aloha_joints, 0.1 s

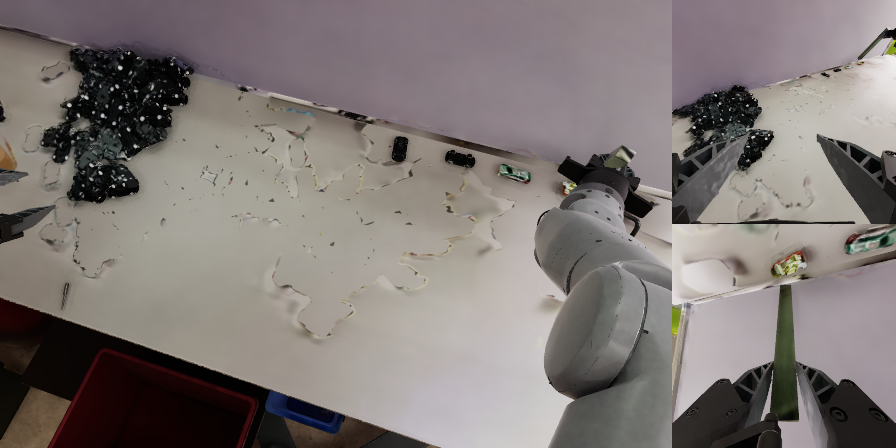R joints 8 -80 -92 -57 4 29 7, 708 -365 188, 88 -32 -35, 33 94 -1, 24. L joints 152 -23 -139 -82 -54 4 -50, 360 515 197, 75 -37 -55, -45 -89 -1, 83. Camera 156 -51 848, 41 13 -90, 30 -95 0
[2.646, -0.410, -2.422, -1.428, -0.946, 0.075, -0.881, 1.00, 0.140, -1.398, -1.606, -0.996, 0.077, 0.504, 0.120, 0.29]

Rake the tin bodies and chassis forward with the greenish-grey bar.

[2.646, -0.410, -2.422, -1.428, -0.946, 0.075, -0.881, 1.00, 0.066, -1.400, -1.595, -0.904, 0.084, 0.483, 0.121, 0.00]
